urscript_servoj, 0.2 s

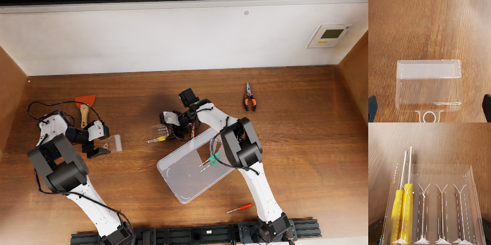R joints 28 146 112 -37 -47 -66, 420 103 15, -15 75 -65, 98 19 -1, 75. L joints 30 127 95 -71 35 114, 368 350 52, 11 -61 -78, -98 -19 2, 93. Camera -1 55 940, 45 -3 -89, -5 -100 1
servoj([0.4800, 2.5541, 1.9462, -0.6524, -0.8231, -1.1535]) # right
rq_move(52) # right
servoj([0.5168, 2.2212, 1.6612, -1.2342, 0.6186, 1.9855]) # left
rq_move(3) # left

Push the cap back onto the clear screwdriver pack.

rq_move(91) # right
servoj([0.5107, 2.2194, 1.6534, -1.2232, 0.6172, 1.9811]) # left
rq_move(0) # left
